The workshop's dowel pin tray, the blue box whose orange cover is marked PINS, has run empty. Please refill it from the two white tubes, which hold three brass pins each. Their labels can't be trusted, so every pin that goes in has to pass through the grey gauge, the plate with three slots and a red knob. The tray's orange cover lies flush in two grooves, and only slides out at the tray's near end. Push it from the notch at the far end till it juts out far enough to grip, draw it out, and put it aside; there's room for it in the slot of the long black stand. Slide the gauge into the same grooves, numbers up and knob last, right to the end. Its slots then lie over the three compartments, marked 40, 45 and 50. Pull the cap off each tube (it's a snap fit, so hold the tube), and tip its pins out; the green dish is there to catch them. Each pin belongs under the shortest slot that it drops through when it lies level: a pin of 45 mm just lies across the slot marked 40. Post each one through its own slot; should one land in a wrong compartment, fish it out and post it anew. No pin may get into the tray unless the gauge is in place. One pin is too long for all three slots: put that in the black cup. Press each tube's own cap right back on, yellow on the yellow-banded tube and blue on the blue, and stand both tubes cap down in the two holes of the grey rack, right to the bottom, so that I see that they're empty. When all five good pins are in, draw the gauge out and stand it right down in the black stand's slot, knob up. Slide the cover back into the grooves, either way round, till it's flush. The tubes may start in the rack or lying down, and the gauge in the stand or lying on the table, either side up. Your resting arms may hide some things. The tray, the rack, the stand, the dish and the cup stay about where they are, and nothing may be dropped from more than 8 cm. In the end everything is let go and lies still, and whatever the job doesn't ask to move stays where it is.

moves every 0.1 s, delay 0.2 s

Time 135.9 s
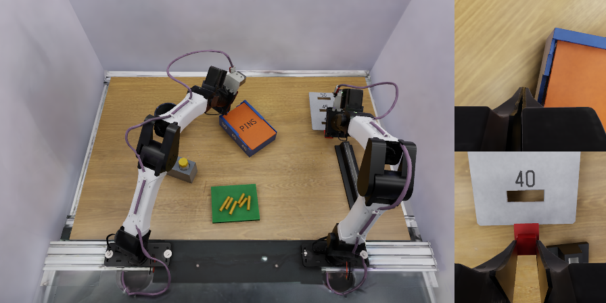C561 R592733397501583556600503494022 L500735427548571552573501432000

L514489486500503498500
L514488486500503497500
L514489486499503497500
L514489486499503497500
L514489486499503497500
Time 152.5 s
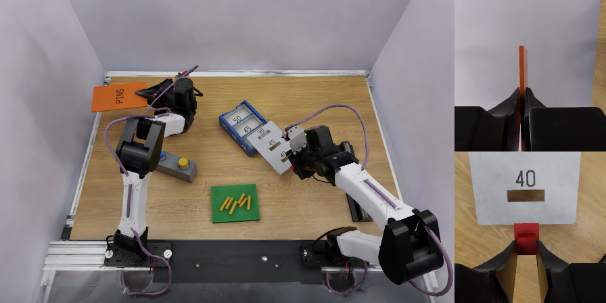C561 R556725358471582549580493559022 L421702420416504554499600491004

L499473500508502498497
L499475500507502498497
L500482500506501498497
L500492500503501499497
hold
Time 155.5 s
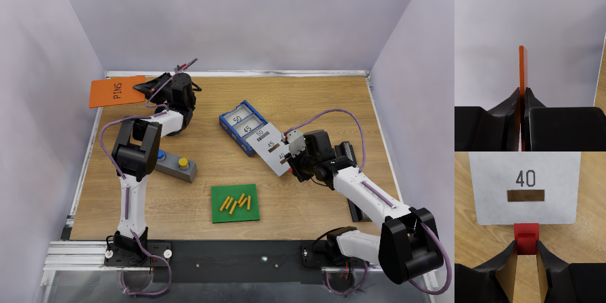C561 R555729358470581550580492560022 L422695420417502556501600498004

R490505494
R494505495
R495505496497500501490
R495506496492499505490
R494506496487498510490
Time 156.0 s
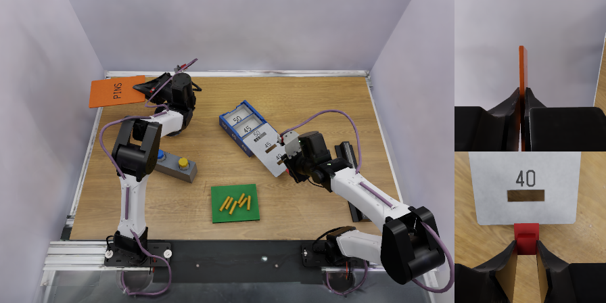C561 R552729357471581551580491560022 L422695420417502556501600498004

R495504500485499508490
R495501503485499504490
R495496508488499499490
R495494511491500496490
R492497514494500497490
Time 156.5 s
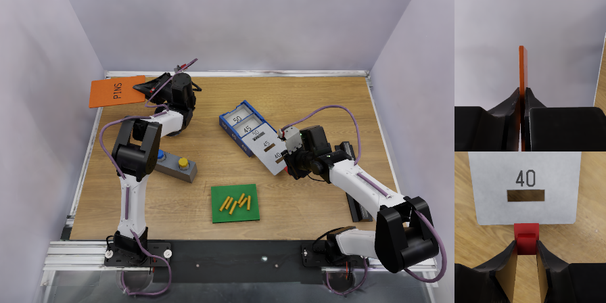C561 R551729360467583544580500560022 L422695420417502556501600498004

R488499517496500499490
R489501513
R492501511
R495501507
R496499506
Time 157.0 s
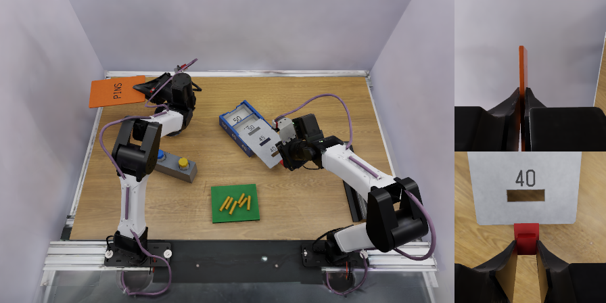C561 R548728365468585540579501561022 L422695420417502556501600497004

R497499505
R497499504
R497499504
R497499504
R498499503
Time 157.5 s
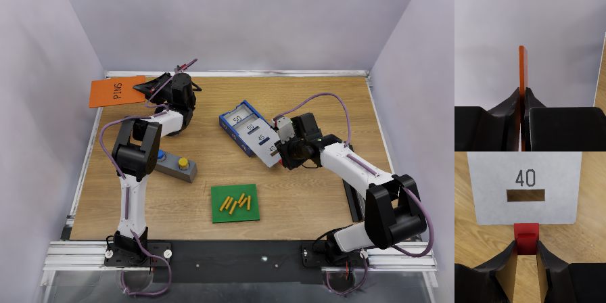C561 R547728366468586540579502561022 L422695420417502556501600497004

hold
hold
hold
hold
R492501512
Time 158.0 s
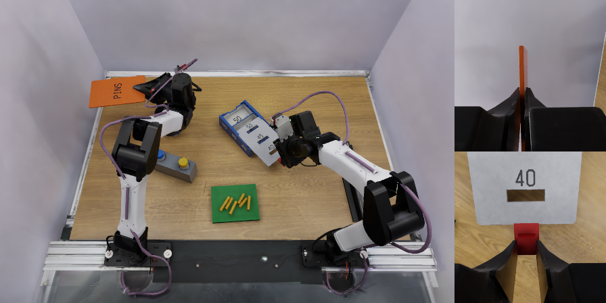C561 R547728367468586540579502561022 L422695420417502556501600497004

R482501525501501501490
R474502534
R472502536
R475500533
R478499530
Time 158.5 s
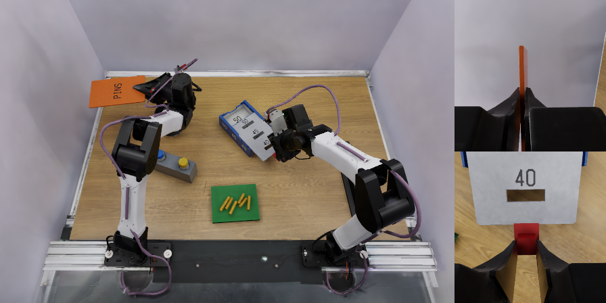C561 R541729375468586539579502561022 L422695420417502556501600497004

R483498524
R486498519
R490497514
R492497511
R495497507
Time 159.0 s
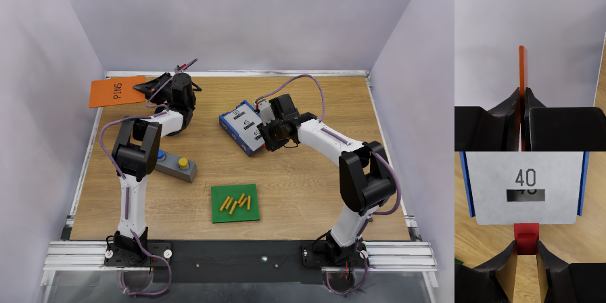C561 R534729384468586539580502560022 L422695420417502556501600497004

R496497504
R498497503
R498497503
R498497503
R498497503
R498497503
R498497503
R498497503
R498497503
R498497503
R498497503
R498498503
R498498503
R498498503
R499498503
R499498503
R499498502
R499498503
R499498502
R499498502
R499498502
R499498503
R499498502
R499498502
R499499501
R500500500500500500490
R500500500500500500521
R500500500500500500521
R500500500500500500519
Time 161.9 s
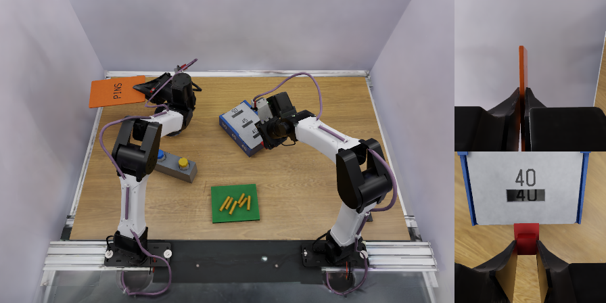C561 R533729385468586539580502560022 L422695420417502556501600497004

R505507491496499498500
R509513483492499496500
R509513482492499496500
R509513482492499496500
R514497469491498495500
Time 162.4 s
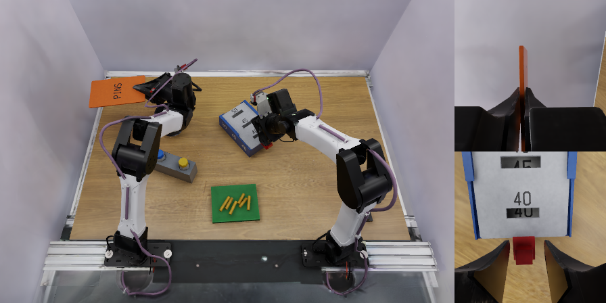C561 R531726389465582546580501560042 L422695420417502556501600497004

R519479458490496494500
R507478450492489494500
R491483449495482495500
R476508435494470493510
R471531420491463489510
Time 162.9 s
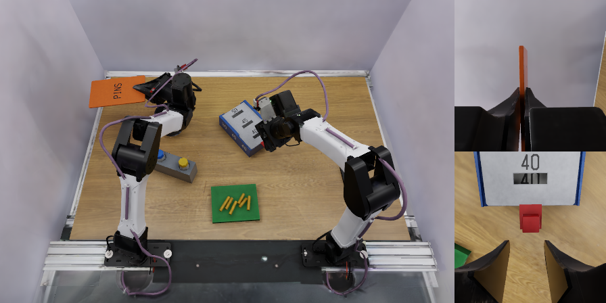C561 R533720378467586538577501564042 L422695420417502556501600497004

R472537413490459487514
R473529417492458487508
R473519427495459489511
R475515433497461490507
R481517449498470492505
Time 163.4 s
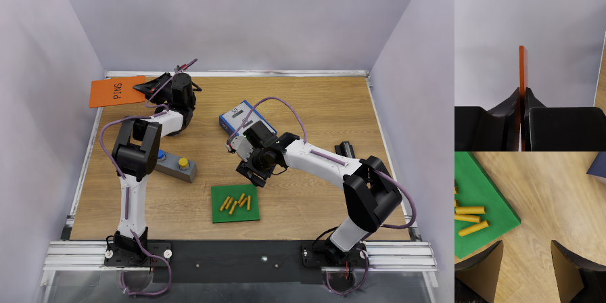C561 R520731348468594512537500593060 L422696420417502556501600497004

R486521463499479494500
R498524484499491495500
R505526497498498496500
R506520503499501497500
R504513505
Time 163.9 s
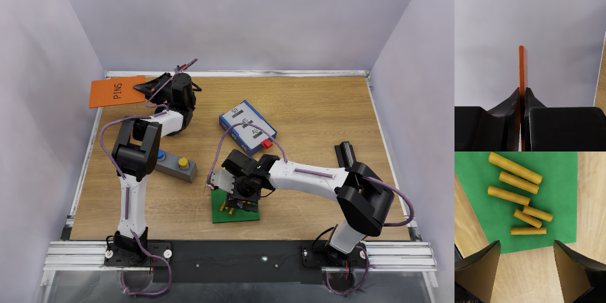C561 R513736333472596503512501599065 L422696420417502556501600497004

R502509505
R503508504
R504508504
R504508503
R504507503
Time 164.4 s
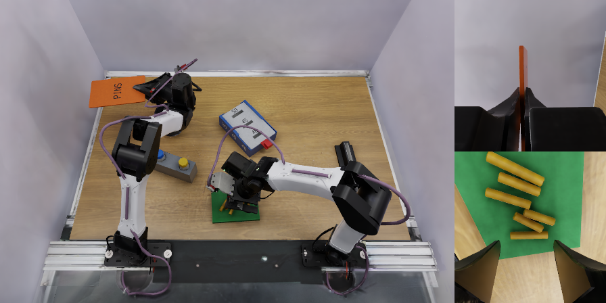C561 R513737333471596503512501599065 L422696420417502556501600497004

R504505502
R502502502
hold
hold
hold
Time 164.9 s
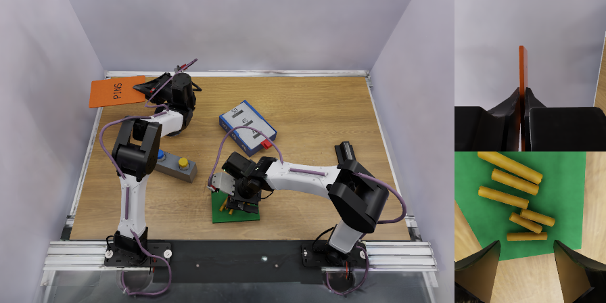C561 R514739334473596502512501599065 L422696420417502556501600497004

hold
R499505500499500500500
R499510500498500499500
R499510500
R499507499
R499504498
R498503498499500500500
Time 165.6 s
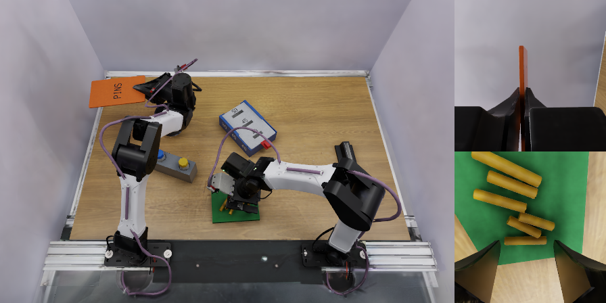C561 R514742334475597501512502599065 L422696420417502556501600497004

R499504498
R499503498
R499502498
R499501498
R499501498
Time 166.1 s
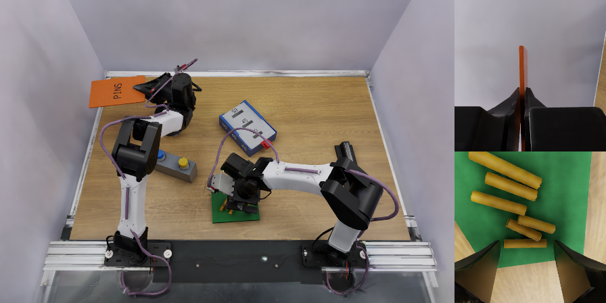C561 R514743334475597501512502599065 L422696420417503556501600497004

R499501498
R499501498499500500460
R499501499499500500460
R500501499499500500460
R500500499499500500460
R500500499499500500460
R499500499499500500460
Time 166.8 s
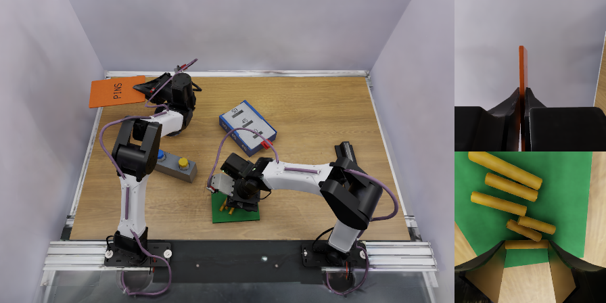C561 R514743334475597501512502599050 L422696420417503556501600497004

R501477499498502501490
R502453500496505501490
R492442525497514512490
R481438549500524523490
R478446577504531532490
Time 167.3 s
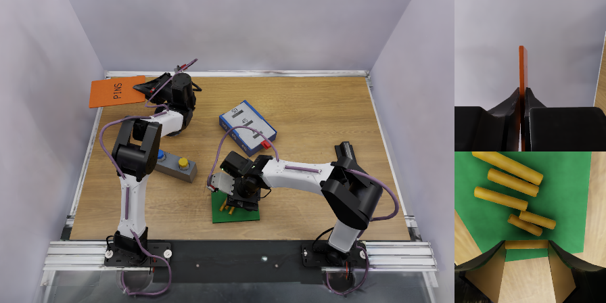C561 R513737336475597499515505599050 L422696420417503556501600497004

R475453594507534536490
R470458601513530535490
R467461603516527532490
R469466601518523526490
R472467600520521523490
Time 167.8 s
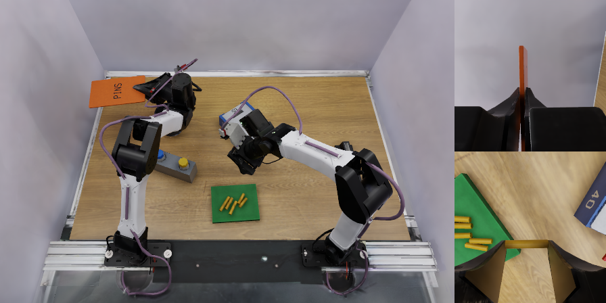C561 R511725369449583524552508585050 L422696420417503556501600497004

R480467603521522520490
R487467607523523518490
R497473604522523516490
R502478597522523514490
R504488571518517510490
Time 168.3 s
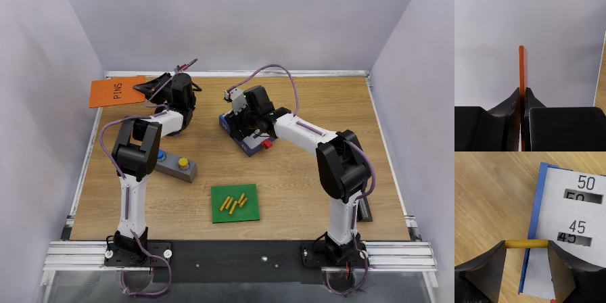C561 R506724403444567550570505571050 L422696420417503556501600497004

R502494549514512508490
R498495526510506506490
R495494513508503504490
R496495506506502503490
R498495503504502502490
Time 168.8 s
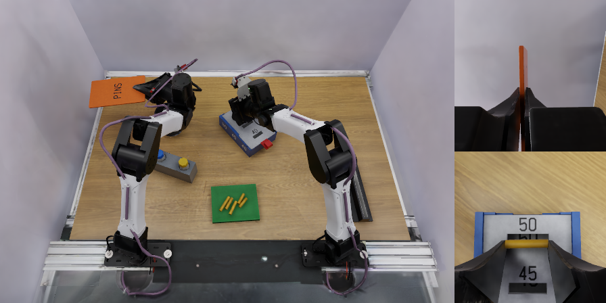C561 R508729418448558562578503562050 L422696420417503556501600497004

R499496502503502501490
R499497501
R499497501
R499496501
R499497501
R499496501
R499497501
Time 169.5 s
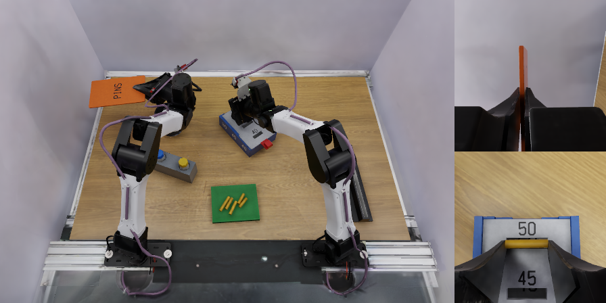C561 R508729419447556564578503562050 L422696420417503556501600497004

R499497500
R499497500
R499497499
R499497499
R499497499
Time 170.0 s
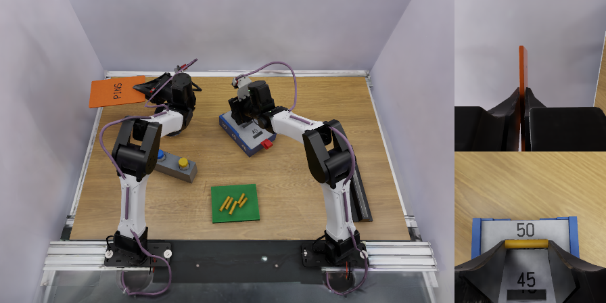C561 R508729419449556565579502561050 L422696420417503556501600497004

R499497499
R499497499
R499497499
R499497499
R499497499
R499497499
R499497499
R499497499
R499497499
R499497499
R500497499
R500498500
R501498500
R501498501
R501498501
R501498501500500500514
R501498501500500500510
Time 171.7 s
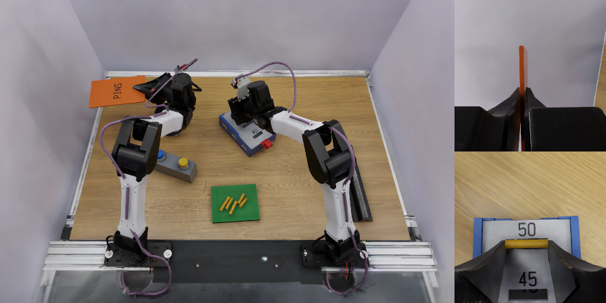C561 R508729419449556565579502561050 L422696420417503556501600497004

R500498501500500500509
R500498502
R500498502
R500498502
R501478494497500499500
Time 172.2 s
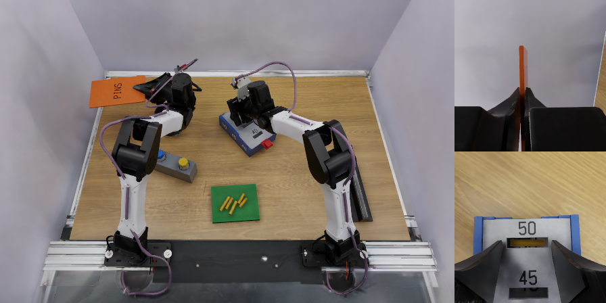C561 R508729419449556565579502561059 L422696420417503556501600497004

R503459486494500498500
R499460465490500497500
R495467448488499497500
R493493424483498494500
R495520407477497489500
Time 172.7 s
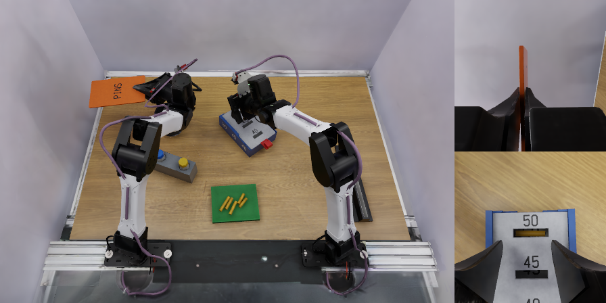C561 R508717412449561561579504561059 L422696420417503556501600497004

R503539402475497485500
R507541405476497483500
R513535410479497482500
R515529414482496482500
R518526415484495481500
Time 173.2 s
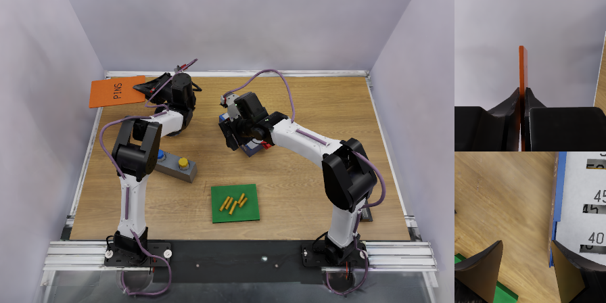C561 R504722377454580539574510567059 L422696420417503556501600497004

R521527415485493479500
R523528419487492479500
R525529423489491479500
R521531440493492483500
R516531456496494487500
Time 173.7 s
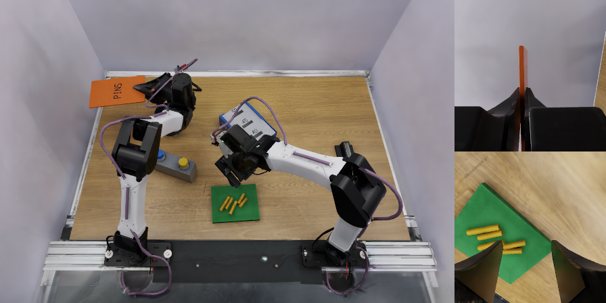C561 R506728345468593520566507575059 L422696420417503556501600497004

R511529480499498492500
R507526497500501495500
R503518506501503498500
R500514507
R503515505500502498500
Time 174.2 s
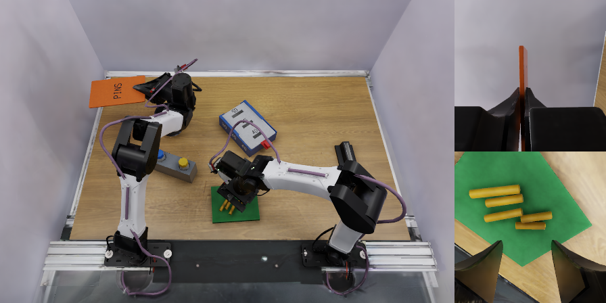C561 R509735334474596514561504579059 L422696420417503556501600497004

R505515504499502497500
R506515503499502496500
R506515503499502496500
R505514502499502496500
R505510501499502497500
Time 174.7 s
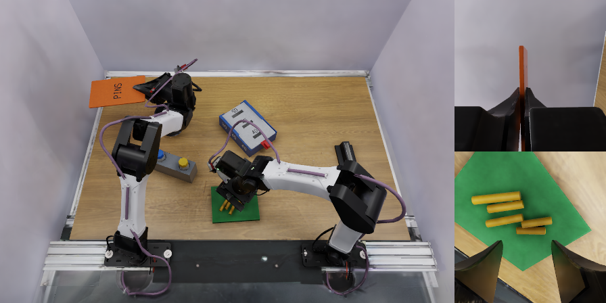C561 R508736335474595515561504579059 L422696420417503556501600497004

R503504502
R501500502
hold
hold
hold
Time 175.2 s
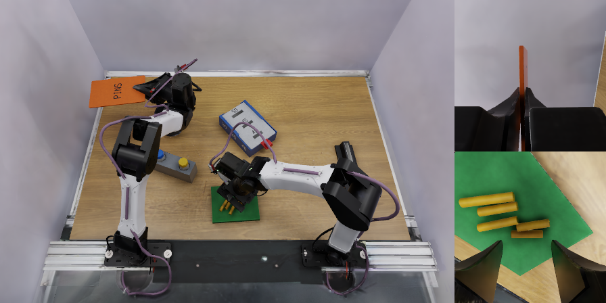C561 R510739335477596515563503578059 L422696420417503556501600497004

hold
R499506499499499499500
R498512499
R498513499498499498500
R499510499
R499506499
R498503500
R498502500
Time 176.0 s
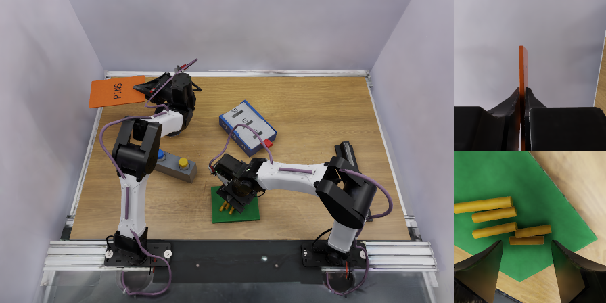C561 R510742335479597513563503578059 L422696420417503556501600497004

R499503499
R500503499
R500503498
R500503498
R500502499
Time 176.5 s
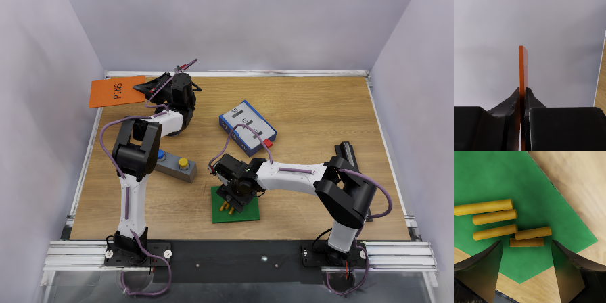C561 R509742335478597514563503578059 L422696420417503556501600497004

R500502498499499499460
R500501498499499499460
R500500499499499500460
R500500499499500500461
R500500499499500500461
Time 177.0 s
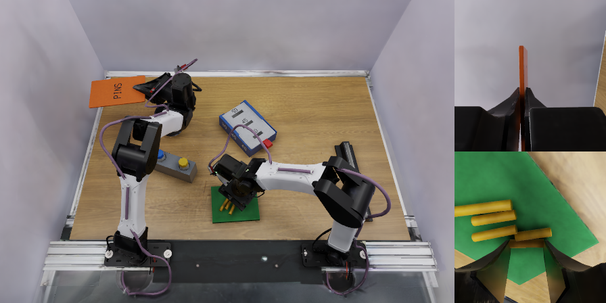C561 R509743335479597514563503578040 L422696420417503556501600497004

R500500499500500500461
R505476500499500499490
R510451500
R513435518504502507490
R514424536511503517490
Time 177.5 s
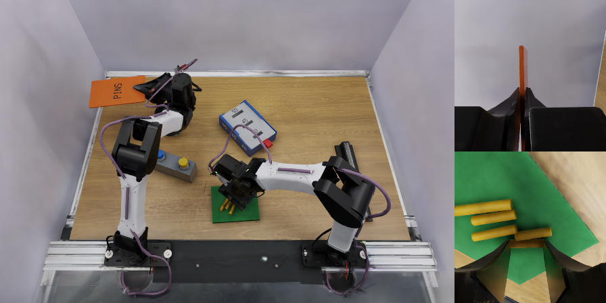C561 R511741335482598512563502578040 L422696420417503556501600497004

R519429562518507524490
R521439579523508526490
R515458588522508522490
R508472591521506518490
R500483591519504514490
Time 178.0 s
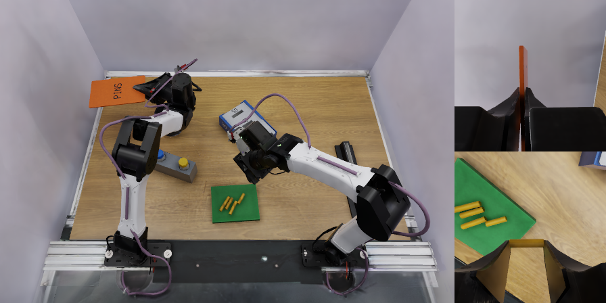C561 R521718357464587533574505568040 L422696420417503556501600497004

R494487594518503512490
R493493590517502511490
R495497584516501509490
R496503560513500507490
R493506540511499506490
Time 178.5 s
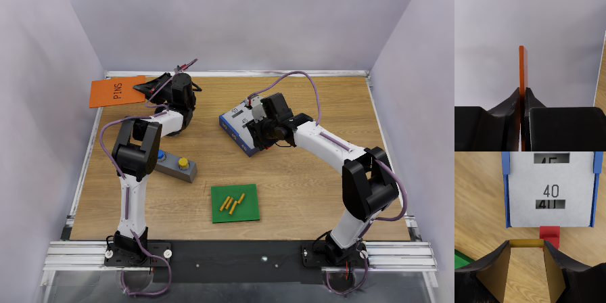C561 R526723388461579547580504560040 L422696420417503556501600497004

R490504519509498505490
R488502507507497504490
R491501502505497503490
R491498502504497502490
R491495503504497503490
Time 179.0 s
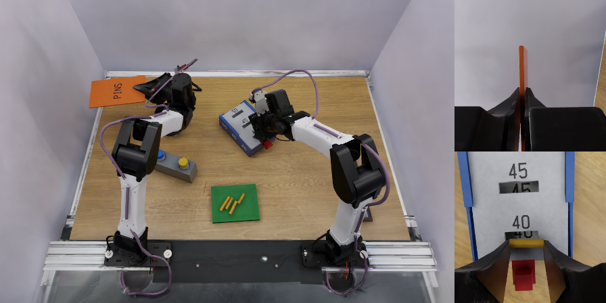C561 R528729395461577551581503558040 L422696420417503556501600497004

R491495503504497502490
R491495503504497502490
R491495503503497502490
R491495503503497502490
R491495503503497502490
R491495503503497502490
R492495502503497502490
R493495502503498502490
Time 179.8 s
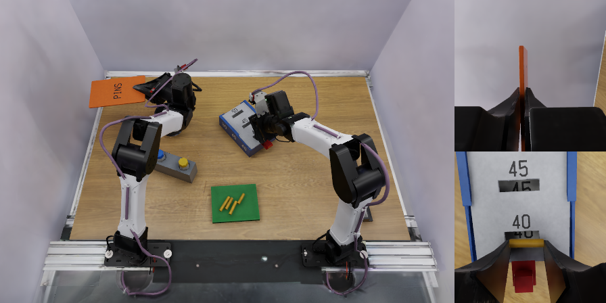C561 R527729395460576551581503559040 L422696420417503556501600497004

R494495501502499501490
R497497500
R499498500
R501498501
R501498501
